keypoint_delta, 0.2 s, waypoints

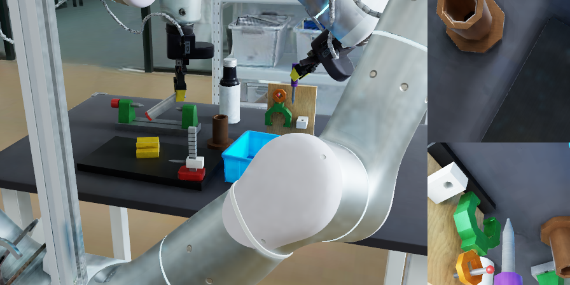R 206 342 1253, -49 69 53, -73 0 -68, 16. L -89 395 1256, -4 100 4, 15 4 -99, 26. Camera 560, 0 39 92, 100 1 0

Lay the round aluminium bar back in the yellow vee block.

R500500501489502487512501509 L507514490454495522463496471
